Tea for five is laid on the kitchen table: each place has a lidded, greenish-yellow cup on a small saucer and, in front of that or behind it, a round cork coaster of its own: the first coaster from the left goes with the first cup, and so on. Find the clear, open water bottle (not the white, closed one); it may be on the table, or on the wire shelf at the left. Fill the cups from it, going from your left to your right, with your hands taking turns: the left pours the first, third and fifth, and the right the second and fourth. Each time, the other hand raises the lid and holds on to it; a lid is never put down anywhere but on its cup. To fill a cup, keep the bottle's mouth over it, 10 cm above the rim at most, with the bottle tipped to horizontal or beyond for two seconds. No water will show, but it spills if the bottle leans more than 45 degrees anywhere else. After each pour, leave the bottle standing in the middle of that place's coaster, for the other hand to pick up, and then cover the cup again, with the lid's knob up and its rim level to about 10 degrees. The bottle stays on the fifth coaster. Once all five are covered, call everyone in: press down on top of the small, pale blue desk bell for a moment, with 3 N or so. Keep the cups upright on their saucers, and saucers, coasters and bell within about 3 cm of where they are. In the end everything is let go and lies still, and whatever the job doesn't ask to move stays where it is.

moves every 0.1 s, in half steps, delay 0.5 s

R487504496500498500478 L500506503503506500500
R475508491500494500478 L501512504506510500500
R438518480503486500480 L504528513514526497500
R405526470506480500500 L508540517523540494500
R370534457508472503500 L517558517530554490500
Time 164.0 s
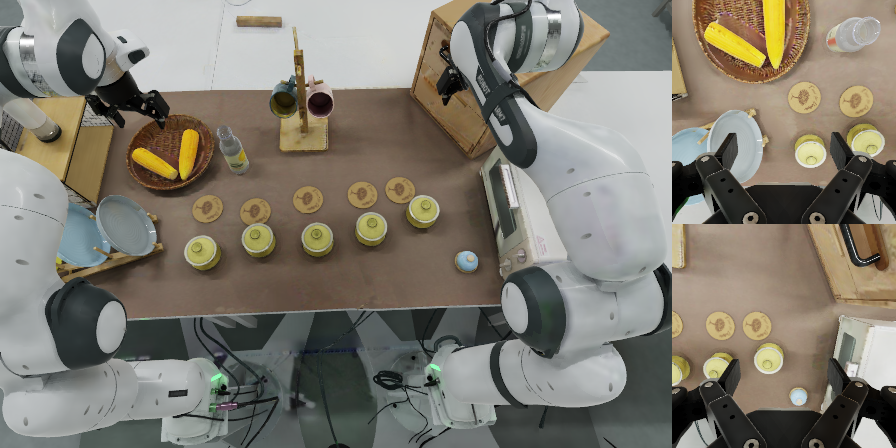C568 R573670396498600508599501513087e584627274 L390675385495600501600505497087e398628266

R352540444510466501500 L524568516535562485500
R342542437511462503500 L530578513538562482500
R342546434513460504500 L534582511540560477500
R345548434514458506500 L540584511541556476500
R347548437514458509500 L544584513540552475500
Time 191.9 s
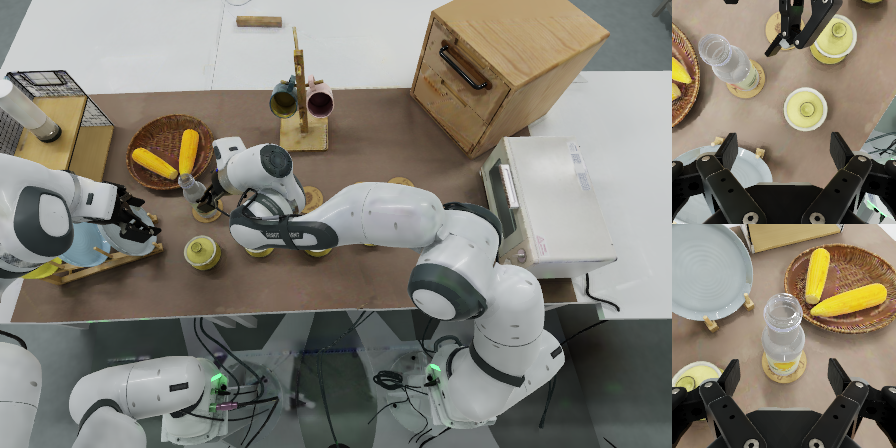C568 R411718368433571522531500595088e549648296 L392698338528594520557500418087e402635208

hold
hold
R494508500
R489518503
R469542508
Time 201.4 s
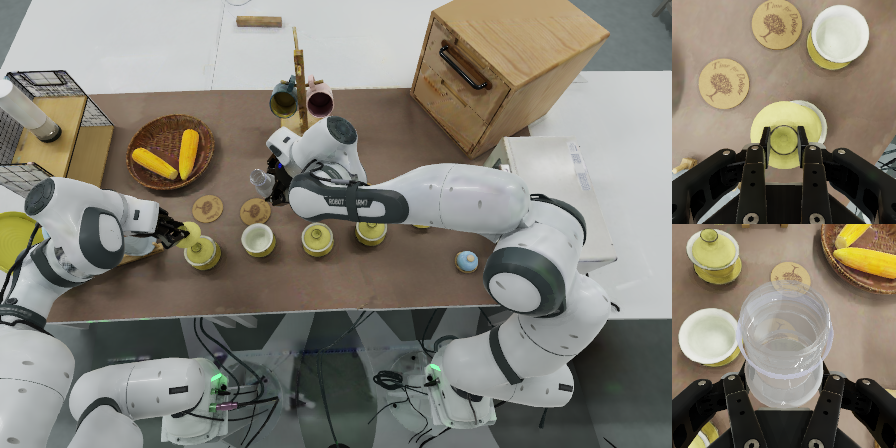C568 R452723367444583504482483597062e576637294 L399719338528594519559499419028e401634209

R511548500528498472490 L496498510501506501490
R511550503531502469490 L496498510501506501490
R513540507534504472490 L496500510
R513530510535504473490 L497500508
R517512514535506473490 L499502507
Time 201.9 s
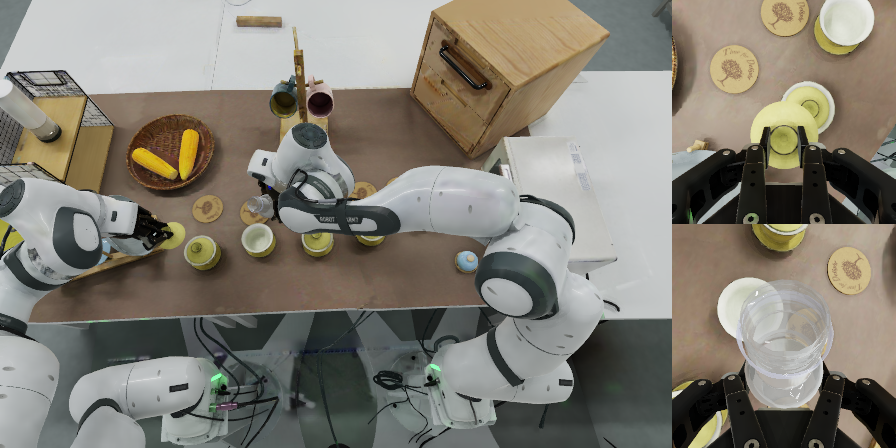C568 R453730357463593499451481585062e572637294 L393716337528594520559499419028e401634208

R520498517535506473490 L501502504
R524482518540506469490 L503500503
R527470521544506465490
R528456523551506461490
R527446521555506456490
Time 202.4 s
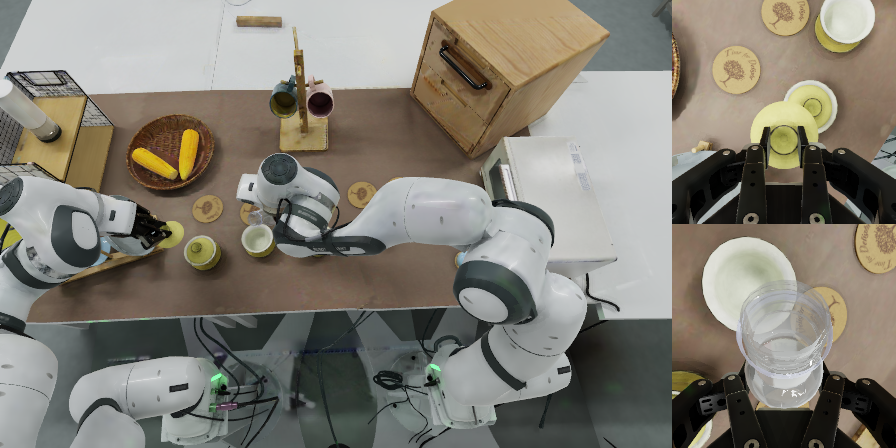C568 R454741358481597517445475579062e564638292 L392716337528594520557500418028e401634209

R524436518560506455490
R518430516561506454490
R513432510557504458490
R506440509551504461490
R500460506538504473490
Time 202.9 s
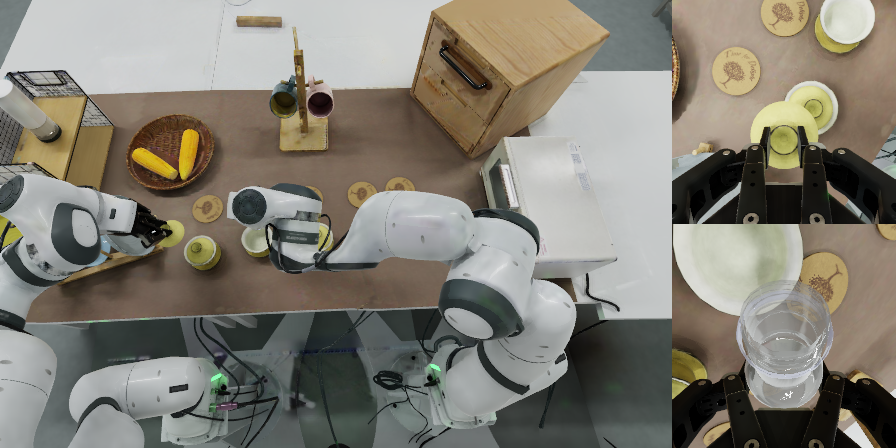C568 R458739362503590543438468571062e557638287 L392716338528594519556500417028e400634210

R497480506527504482490
R497494508516504490490
R500502508507504496490
R499504507
R499506504
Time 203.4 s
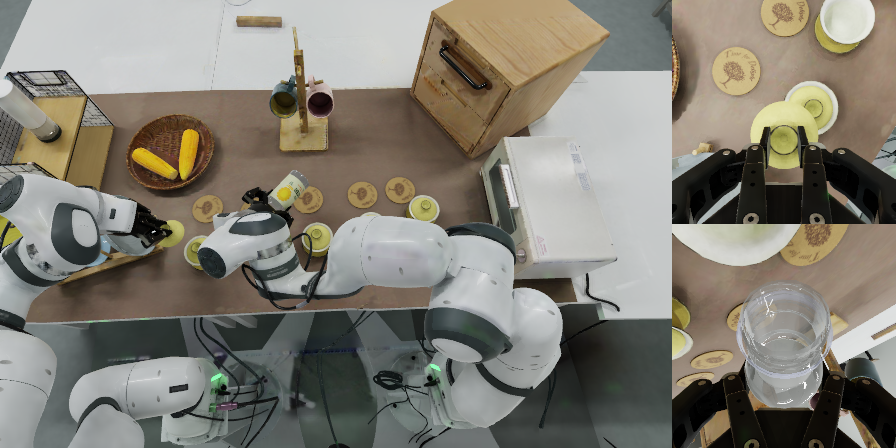C568 R461726364526564572427464558062e549639281 L392716338528594519556500417028e400634210

R499506501
R497506500
R496506499
R497504497
R497502497
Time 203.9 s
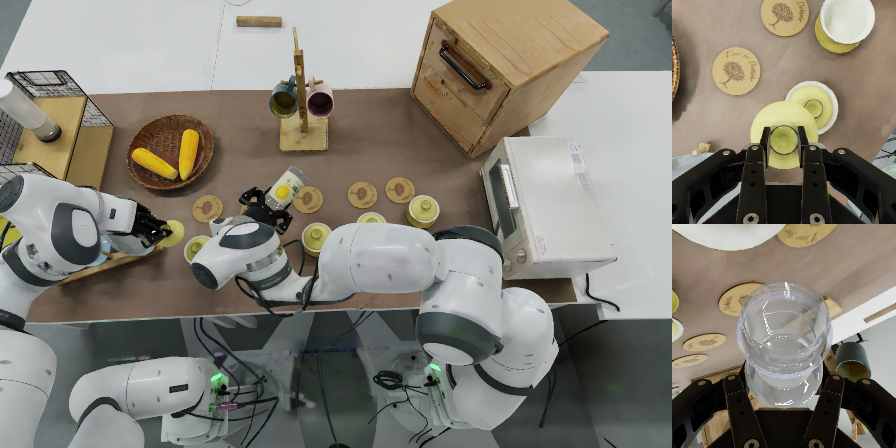C568 R461724365531556577425464556062e546641281 L392716338528594519556500417028e400634210

hold
hold
hold
hold
hold
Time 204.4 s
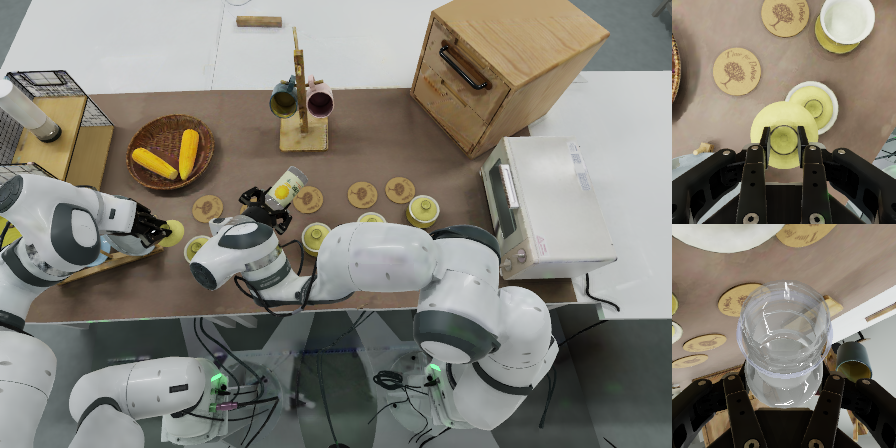C568 R461725365531555577426464556062e545641281 L392716338528594519556500417028e400634210

hold
hold
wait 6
R501506499496500504490
R501512499491500508490
R501528499477500520490
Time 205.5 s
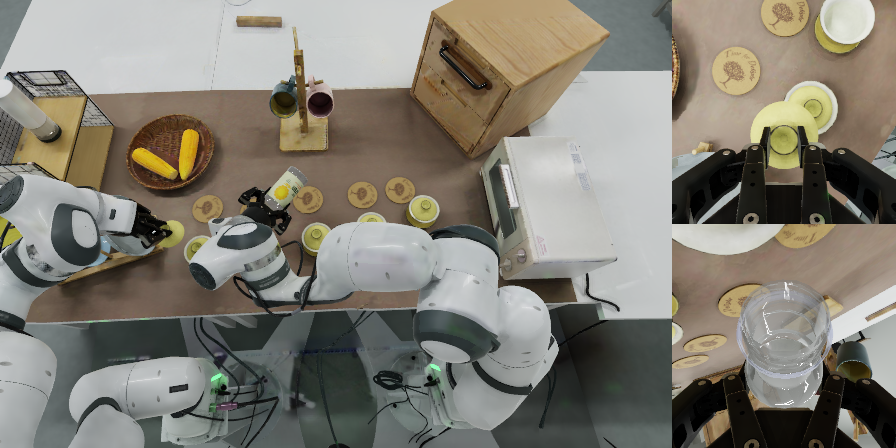C568 R461725365531555577426463556062e546641282 L392716338528594519557500418028e400634210

R499544496463500531490
R496556490449500542490
R496556484443498548490
R494550475440496551490
R493542467440496554490
R490530462446496551490
R489520463452496545490
R490506465459496541490
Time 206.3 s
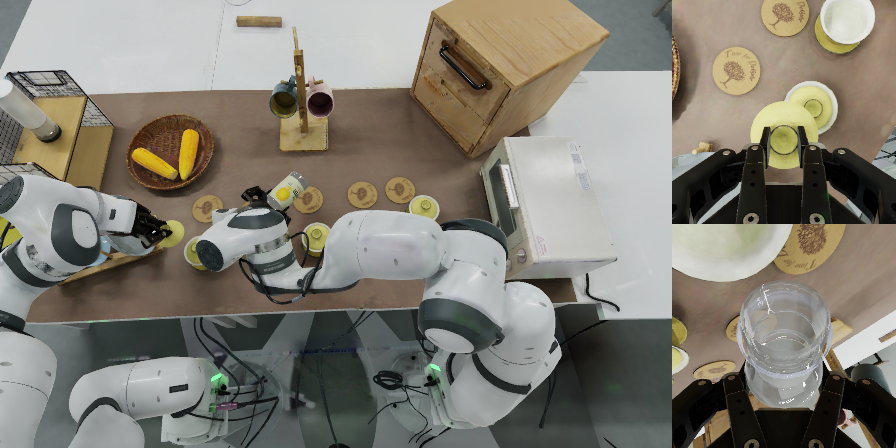C568 R459732366523572565433463564062e549641285 L392716338528594519557500418028e400634210

R489494466463498537490
R490478470467498532490
R492468475470498532490
R493452482470498532490
R496444487470498532490
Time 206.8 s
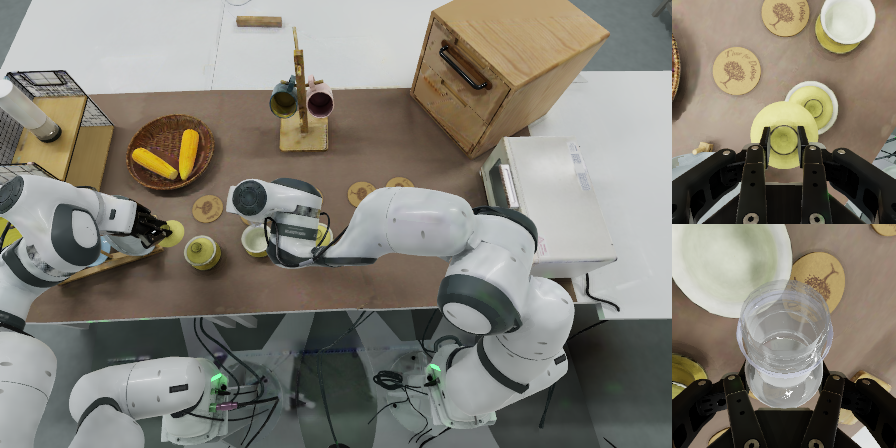C568 R456741362497594534443471577062e558639290 L392716338528594519557500418028e400634210

R501440493474498531490
R503440497477500528490
R494454503482506527490
R486466506487512524490
R465480518489526531490
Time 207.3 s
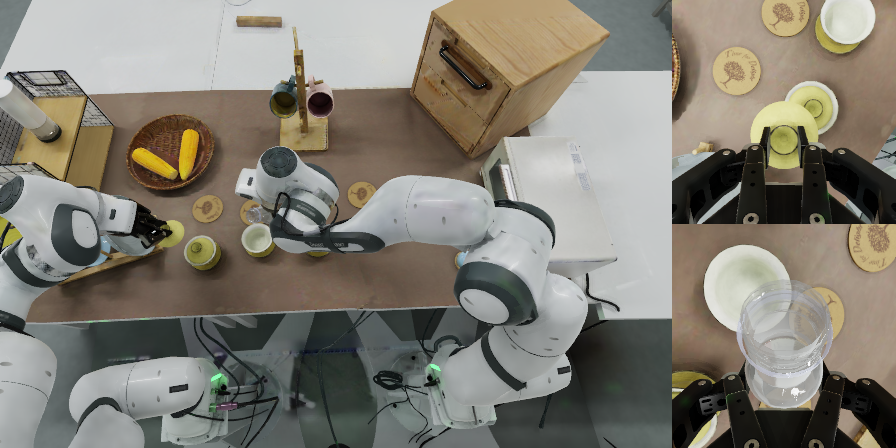C568 R454737358478597510449479583062e565638292 L392716338528594519557500418028e400634210

R445488530487540538490
R435506539484554544490
R432520545480562545490
R432532542476564544490
R433538544472564542490
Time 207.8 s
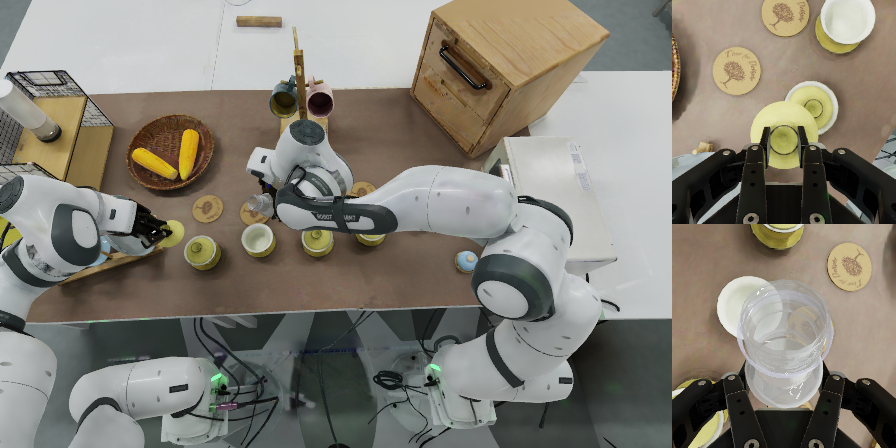C568 R452728358462592498455484588062e571637294 L392716338528594519557500418028e400634210

R445536538474554534490
R455534534477544525490
R470534527486530517490
R482532524493520510490
R490530521497514506490
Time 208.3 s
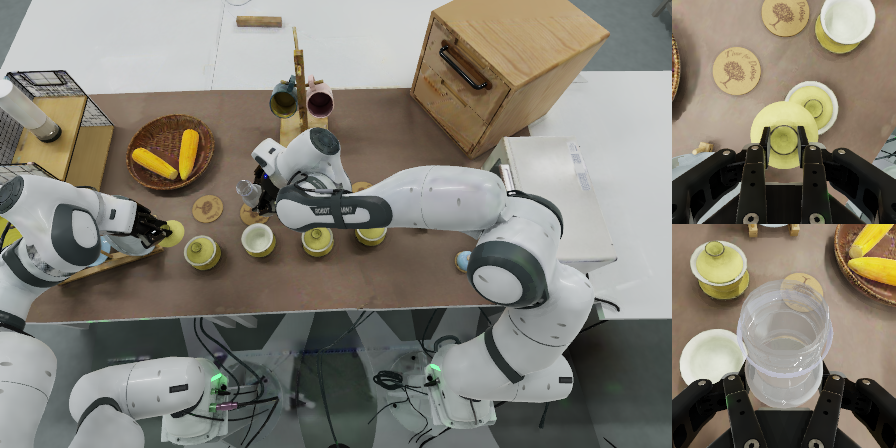C568 R441728364439579504490488599062e571641299 L392716338528594519557500418028e400634210

R494530520500510503490
R496520518501508504490
R496512518503508503490
R497506520503508503490
R499504516504506501490
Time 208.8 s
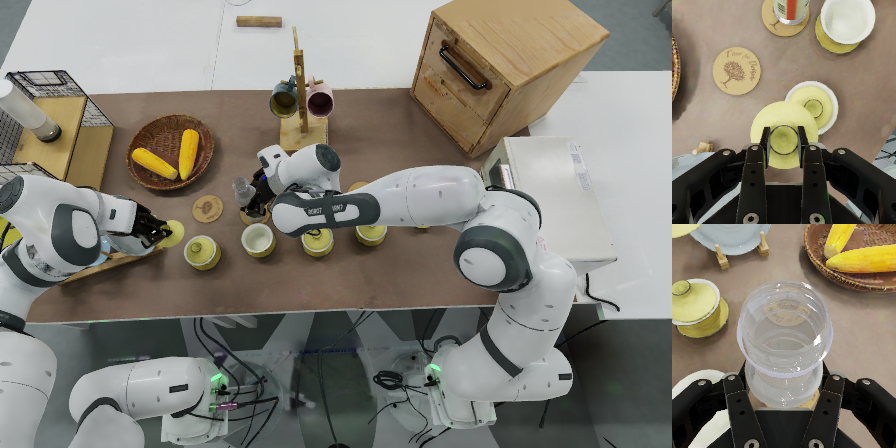C568 R434735367431572507510500599062e568647306 L392716338528594519557500418028e400634210

R499504516504506501490
R499504516504506501490
R499502513503506500526
R500498508503502500526
R504500504501500499526
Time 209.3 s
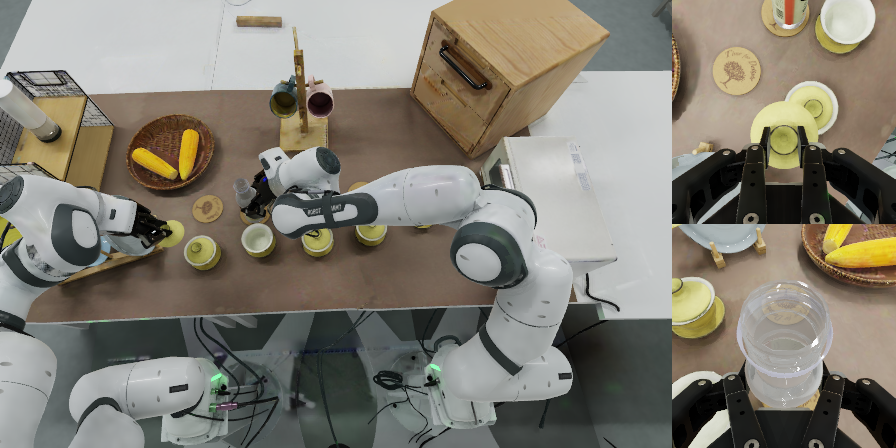C568 R434737367430571507512502599062e567649307 L392716338528594519557500418028e400634210

R506498503501500499518
R514488500501500499505
R521478499
R542452494
R562428489
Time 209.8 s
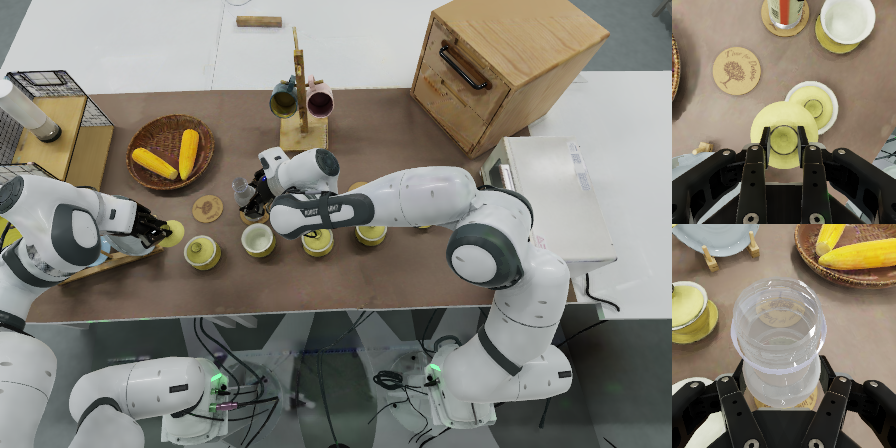C568 R433737369430571510514501599076e566649307 L392716338528594519557500418028e400634210

R574426480 L514504503
R579442469500496492500 L527506504
R588470452499500479500 L564512510
R594492438496504467500 L596518514501502499490
R615510420490514453500 L634528516
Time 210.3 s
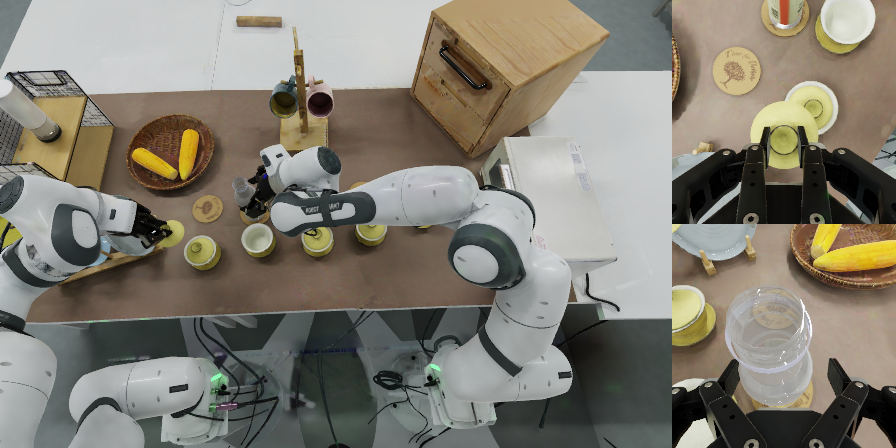C568 R434734371429569511516501599088e567648306 L392716338528594519557500418028e400634210

R636520410489522443500 L658536515
R663528406487530433478 L668544510
R678534407487534431478 L670550509
R686534409489534432480 L656552509
R684534410489534435500 L644554509
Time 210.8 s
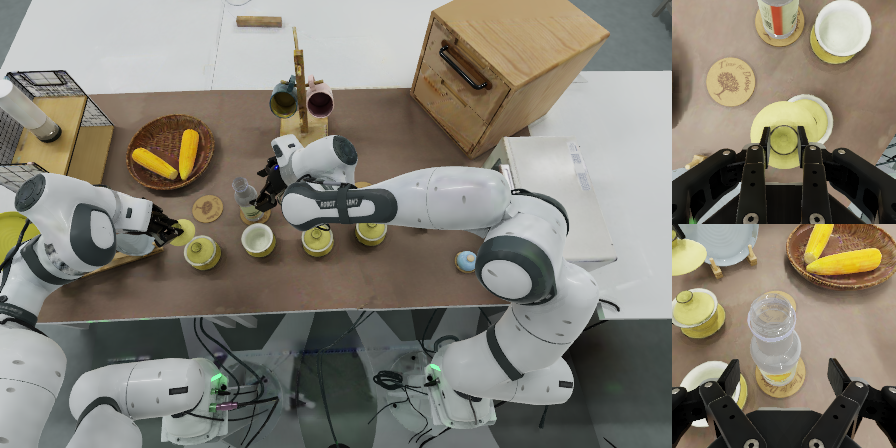C568 R443724368432572511517501598088e574640297 L401718339527594519556501417028e399634210

R664532421490530442500 L605554509496496496490
R643532434492528452500 L572552510496496496490
R608540455494520463500 L538548510496496496490
R581552471497514475500 L517544509
R559560483499508482500 L508532506
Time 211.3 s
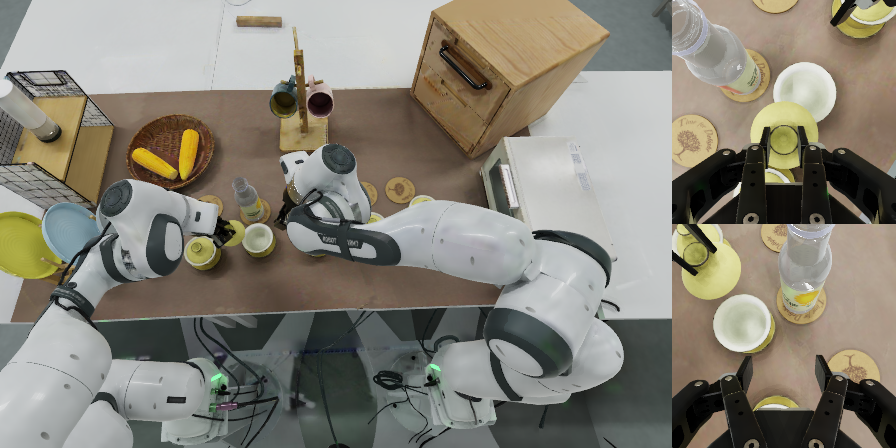C568 R464728352459591509532505595066e571628273 L432725341527594521555502417028e398632213

R547562490499504484500 L506522503
R535548496500502489500 L506514503
R527536499500502492500 L507510501
R521528499501502493500 L507514501
R521524499501502493500 L507518501
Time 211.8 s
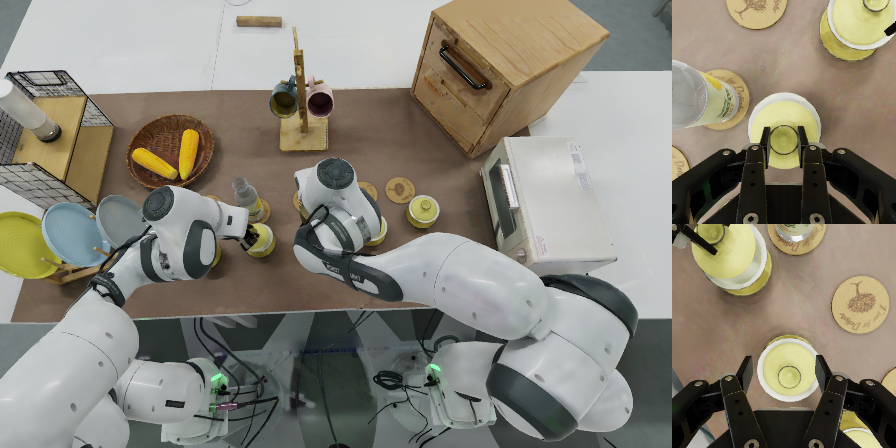C568 R480732343479597508544503590066e570626258 L443734342527594520556501417028e399629221

R521522499501502493500 L506520500
R521522499501502493500 L504520501
R518518499500502494500 L504514501
R511512500 L506510503
R507506501 L504506501
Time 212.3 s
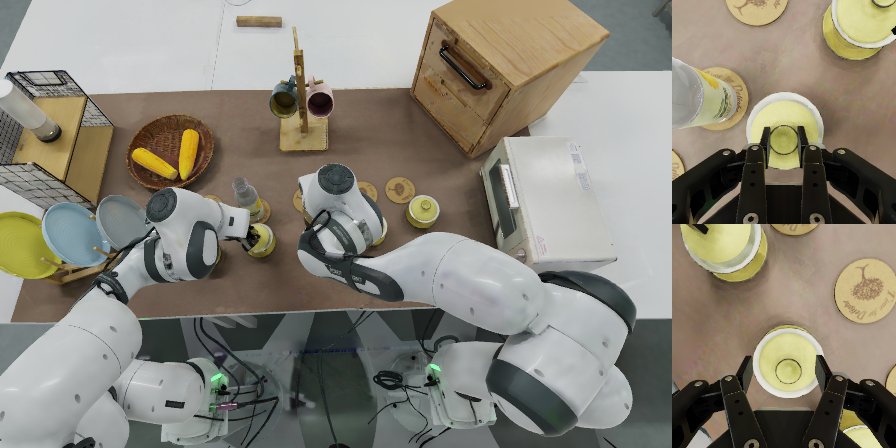C568 R482737342481598507545502589066e570626259 L443736342527594520557501418028e400628224

L504506501
L504506501
L504506501
L504506501
L501504501
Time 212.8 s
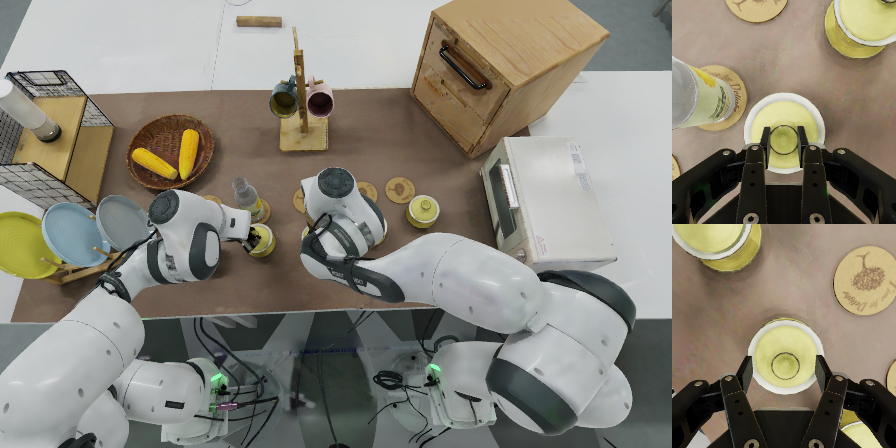C568 R485739342484598507545500589066e570626259 L443738342527594520558501418028e400628225

L499504501
L497504500
L497504500
L497504500
L497504500
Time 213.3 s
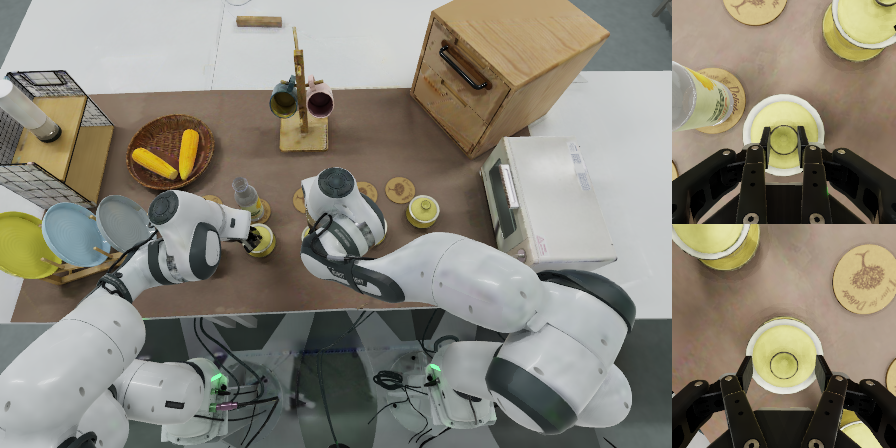C568 R485739342484599507546500589066e570626259 L444739342528594520557500418028e400628225

R500498500500500500460 L497502500499500501540
R500498500500500500460 L497498500499500501540
R500498500500500500460 L497498500499500501540
R500500500500500500460 L497498500500500500540
R500498500500500500469 L499482501500500500539
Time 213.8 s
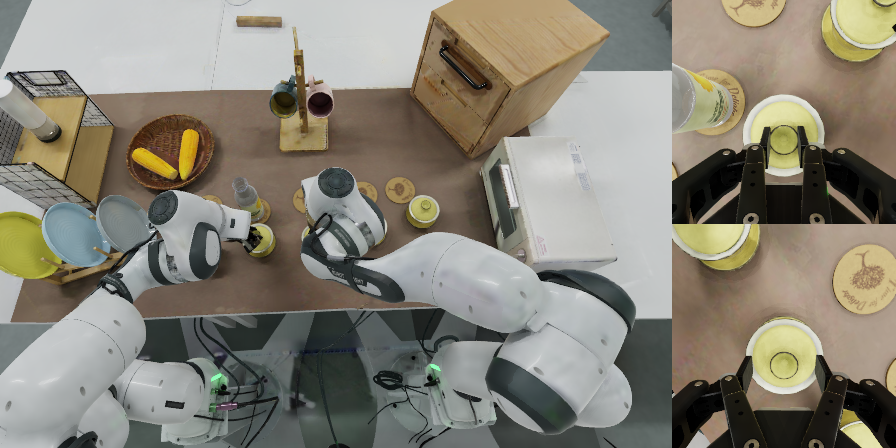C568 R485739342484599507546500589066e570626259 L444739342529594520557500418028e400628225

R500498500500500500472 L499468501501500501527
R500498500500500500472 L492456503503502497515
R500500500500500500472 L484446504
R500486500 L462434510506508489500
R500474500 L443424517510512482500
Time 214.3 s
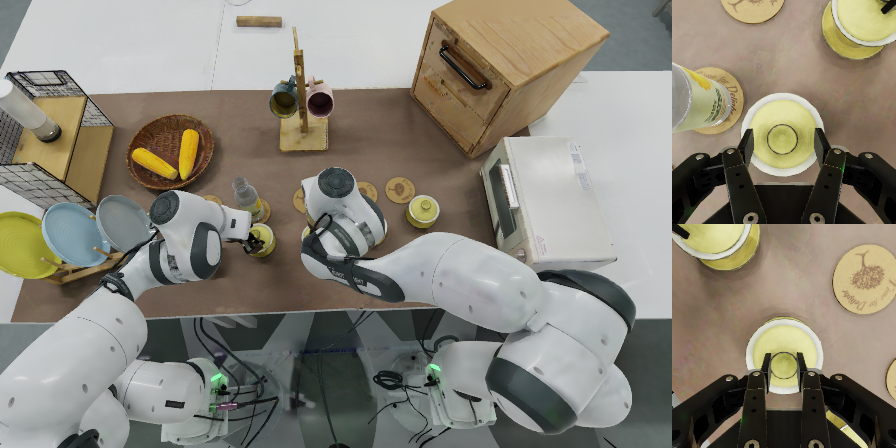C568 R485739342484599508546500589028e570626259 L444740342528594519557500418067e400628226

R504458504 L433418532516516470500
R510446507 L435416542518518462500
R535436527 L448418558521518456500
R556428548 L460420568521518453500
R582422577 L474432568517514460500
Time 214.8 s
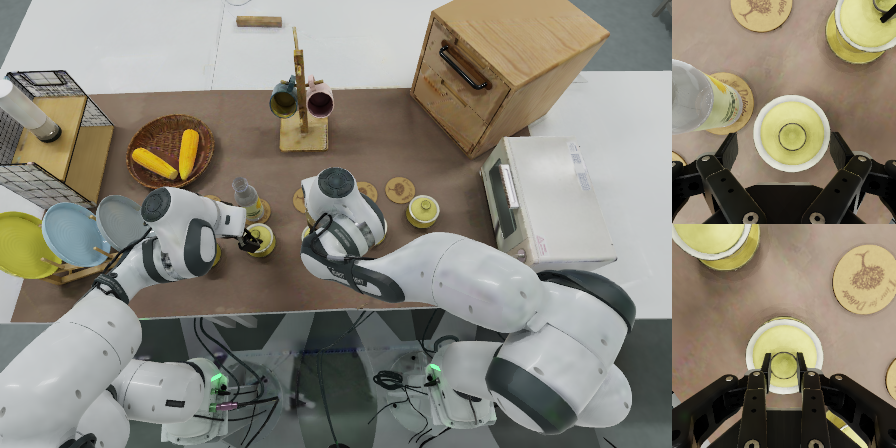C568 R485739342484598508546500589028e570626259 L441735344530593522556501417087e399628224

R599418596 L481446564511512466500
R597426598494496500490 L496468549506508477500
R589432592494496500490 L508484537503508483500
R562450565493494501490 L514490523500506489500
R539466543493494501490 L516490513500506492500
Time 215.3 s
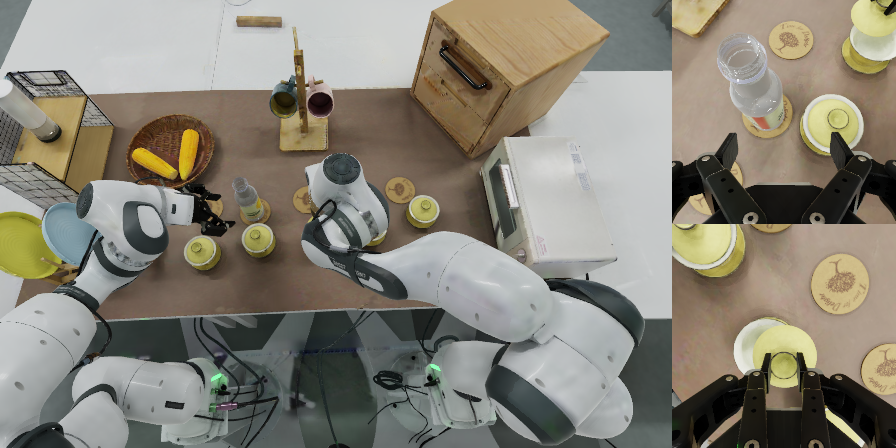C568 R489731349485598510547498588028e570626256 L427722355552580531549502413087e392629224

R517484520494494500490 L511486506499504493500
R506494506493494499490 L508482503499504493500
R500498497494494497490 L507482501499504493500
R501496496494494497490 L507482501499504493500
R500496494493494499490 L507486501
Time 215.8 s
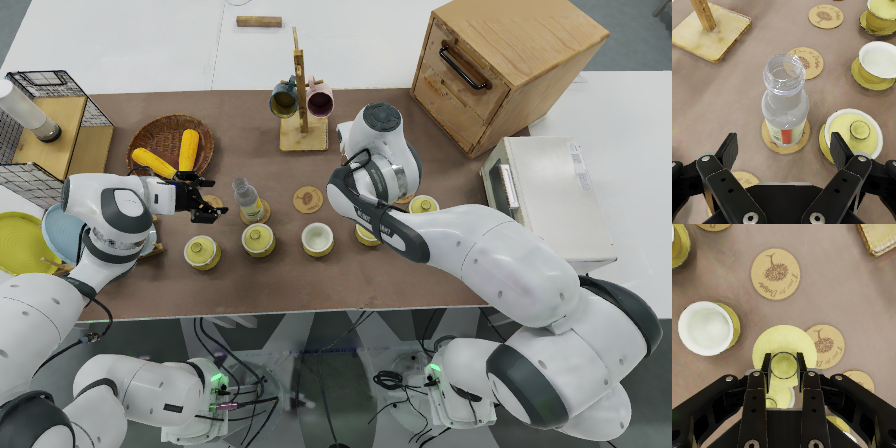C568 R507718367485598511548498588028e573625258 L425719362560572534547502412087e390627231

R500496494494494500490 L506490500
R500498497496494499490 L504496499
hold
hold
hold
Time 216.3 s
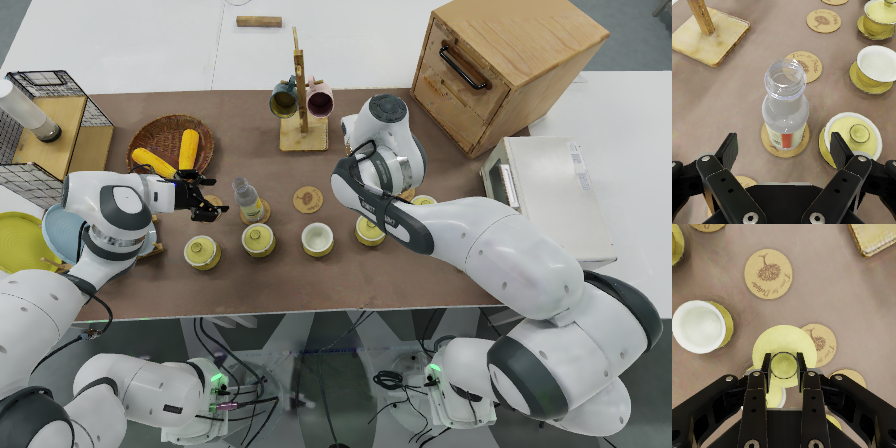C568 R508717369485598510548498588028e573625260 L426718363562571533546501411087e389627232

hold
hold
hold
hold
hold
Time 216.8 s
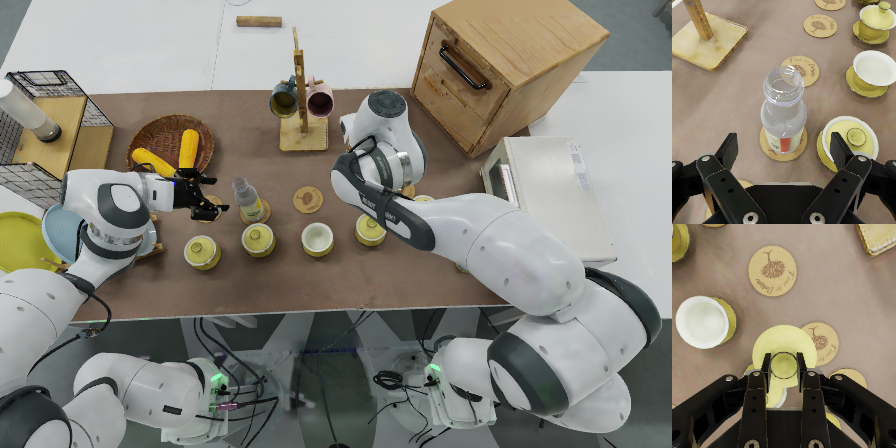C568 R508717369485599508545500589028e574626261 L427717363564570532545500411087e389627232

hold
L504510501
L508518506
L528544514
L544564524
L551580534
L552588538
L542576537503496506500
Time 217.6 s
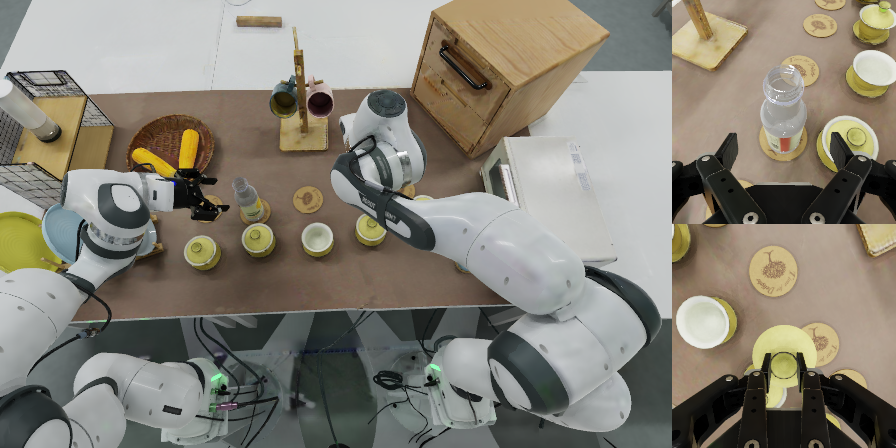C568 R508717369485599507545500589028e574626261 L427718363564570532545500411087e389627233

L532562535503496506500
L525544531503496506500
L518534527504496504500
L510522521506496506500
L503512517506496506500
